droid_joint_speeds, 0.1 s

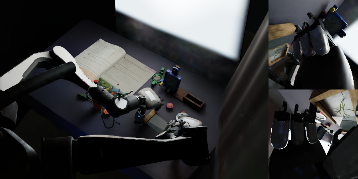R joints -57 -57 52 -111 -52 65, 389 -295 22, 3 25 -97, -99 15 1, 76, tips 18 120 76, 20 18 85, 9 71 10, 26 66 -2, 39 65 -17. L joints 31 -106 71 95 63 -33, 416 -98 22, -7 -46 -88, 99 -16 1, 77, tips 35 -115 79, 31 -10 84, 25 -66 19, 40 -65 2, 52 -63 -12. Camera -208 -462 1119, 51 36 -79, 58 -82 0

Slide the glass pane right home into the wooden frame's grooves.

[0.04, -0.06, -0.02, 0.16, -0.14, -0.20, 0.67, 0.000, 0.000, 0.000, 0.000, 0.000, 0.000, 0.000, 0.000, 0.000, 0.000, 0.000, 0.000, 0.000, 0.000, 0.000, -0.02, -0.07, 0.03, -0.02, 0.01, 0.03, 0.65, 0.000, 0.000, 0.000, 0.000, 0.000, 0.000, 0.000, 0.000, 0.000, 0.000, 0.000, 0.000, 0.000, 0.000, 0.000]
